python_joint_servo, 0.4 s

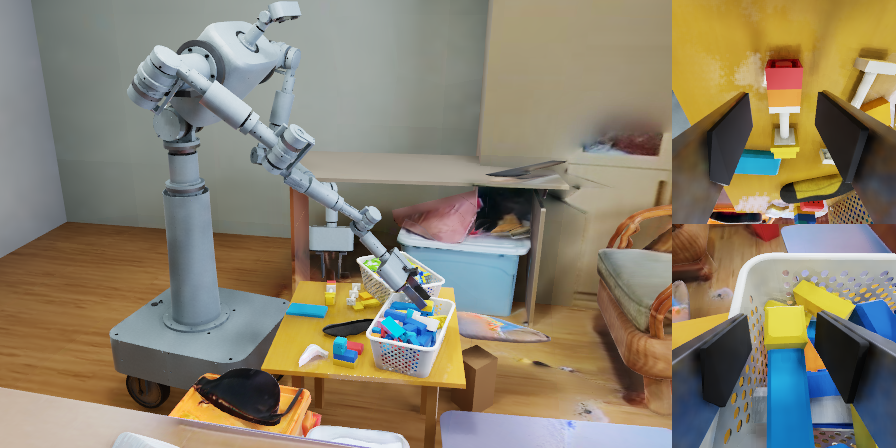R joints 4 109 1 -11 6 28 83, 681 -72 119, 70 3 -71, 4 -100 0, 49. L joints -123 -98 132 -89 8 74 -148, 307 109 68, 6 -20 -98, 95 30 0, 50. Camera 1004 -1737 983, -32 88 -34, 94 34 0
right.servo_j([0.066, 1.902, 0.011, -0.188, 0.107, 0.492, 1.445])
right.gripper.move(0.049)
left.servo_j([-2.146, -1.702, 2.297, -1.550, 0.134, 1.285, -2.576])
left.gripper.move(0.050)

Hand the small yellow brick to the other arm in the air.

right.servo_j([0.060, 1.920, 0.096, -0.138, 0.035, 0.467, 1.420])
right.gripper.move(0.024)
left.servo_j([-2.140, -1.702, 2.307, -1.588, 0.145, 1.320, -2.579])
left.gripper.move(0.051)
